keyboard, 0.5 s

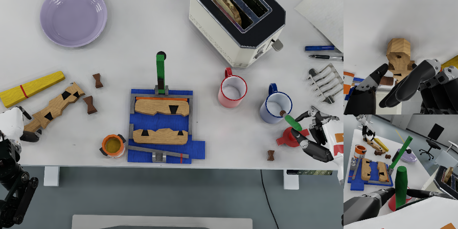R 280 1016 208, -87 26 43, 30 -42 86, 15, tips -49 112 194, -57 151 212, -54 106 159, -75 108 152, -95 111 146. L -384 1240 255, 50 80 34, -61 5 79, 40, tips 34 105 189, 38 178 197, 42 129 142, 58 138 132, 77 145 123. Camera 1260, 0 97 22, 100 0 0

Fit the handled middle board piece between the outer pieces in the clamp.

R> x15 L> d1 f1 w2 x40 thumb 1 9 -1 index 1 -9 -1
